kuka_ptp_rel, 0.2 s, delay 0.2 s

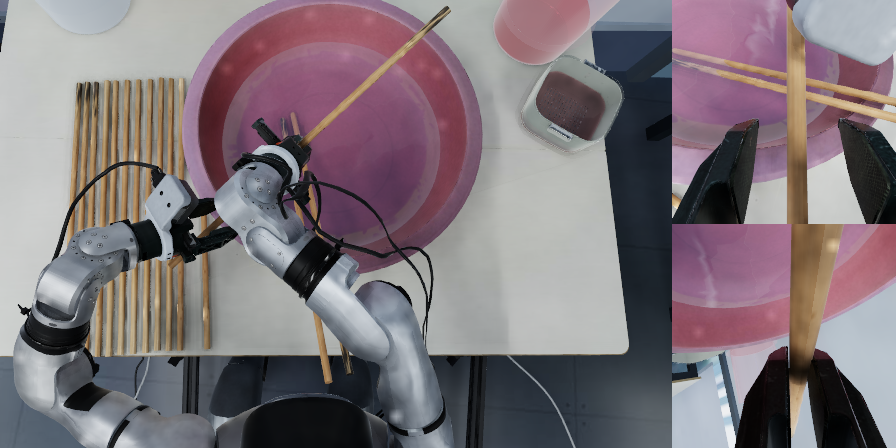R joints -136 -7 113 47 11 17 80, 396 7 252, 63 -34 -70, 67 69 27, 9. L joints -54 71 -7 -8 -77 69 -34, 304 111 210, 38 -78 -50, -79 -55 27, 46. Camera 155 4 859, 21 -7 -97, -1 -100 7

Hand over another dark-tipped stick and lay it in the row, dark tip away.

R: PTP_REL {A1 -1.17, A2 0.58, A3 3.08, A4 0.19, A5 3.68, A6 -0.42, A7 -1.26}
R: GRIP(0.0)
L: PTP_REL {A1 0.19, A2 0.09, A3 0.26, A4 -0.13, A5 -0.33, A6 -0.02, A7 0.37}
L: GRIP(0.0)
